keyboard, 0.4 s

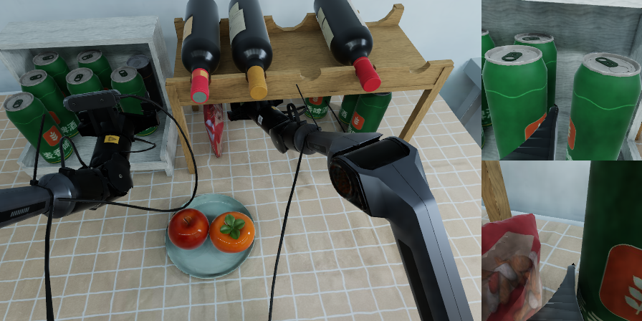R -9 527 628, -42 25 87, 90 0 43, 65. L -250 407 476, -13 11 99, 99 -4 14, 89. Camera 595, -3 79 62, 100 3 0

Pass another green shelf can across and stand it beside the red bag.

R> d2 f37 s6 k3 l2 x12 L> d1 x1
